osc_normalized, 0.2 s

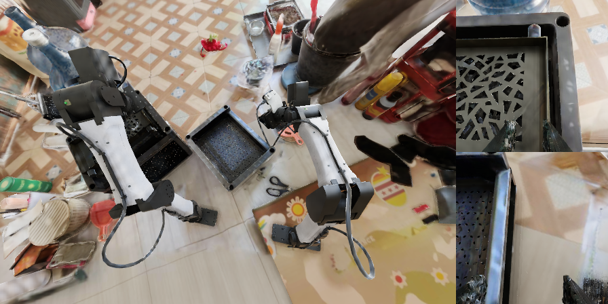R 475 -20 199, 39 56 -73, 79 -62 -5, 58. L 317 441 394, 37 58 -73, 79 -61 -8, 22. Camera 89 16 777, 31 15 -94, 19 -98 -10

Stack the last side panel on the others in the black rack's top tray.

done
